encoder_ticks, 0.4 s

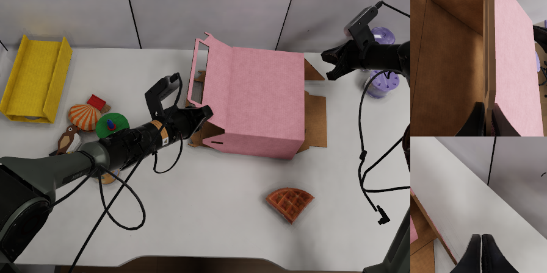R joints -16 136 -108 55 51 -91, 572 -312 108, 52 53 -67, 72 -69 1, 0. L joints -33 108 -51 31 -29 -85, 379 -2 158, 58 -68 -45, -6 -59 81, 2. Camera 10 5 863, 40 -1 -91, 0 -100 1
1864,3601,822,2672,2634,1014,0,1667,3275,1468,2396,1714,1086,2

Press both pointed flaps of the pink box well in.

1880,3686,776,2665,2589,1015,0,1667,3266,1467,2423,1732,1064,0
